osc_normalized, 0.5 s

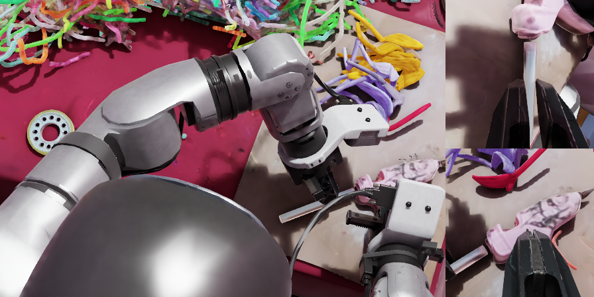R 243 -161 41, 78 12 -62, 15 -99 0, 0. L 216 -91 29, -31 -51 -81, -62 -54 57, 9. Camera 64 -12 775, 21 8 -97, 35 -94 0

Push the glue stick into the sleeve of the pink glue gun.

[0.000, 0.000, 0.000, 0.003, -0.001, -0.003, 1.00, 0.056, -0.031, 0.029, -0.024, -0.027, 0.000, 1.00]
